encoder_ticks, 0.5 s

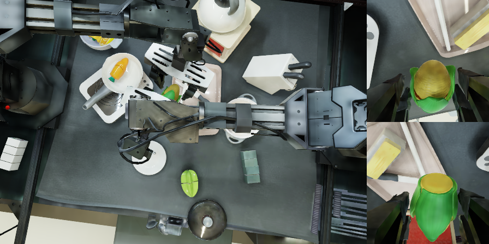R joints 5 46 -48 -13 99 -66, 3 62 124, 25 -10 -96, 34 94 -1, 47. L joints 12 22 -7 -12 84 -57, 38 51 131, -25 11 -96, -33 -94 -2, 52. Camera -109 7 709, 12 1 -99, 13 -99 0
2107,2569,1498,1897,3170,1302,47,2186,2297,1964,1907,3008,1395,52

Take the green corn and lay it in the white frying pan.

2107,2569,1498,1897,3168,1302,59,2186,2297,1964,1906,3008,1395,31
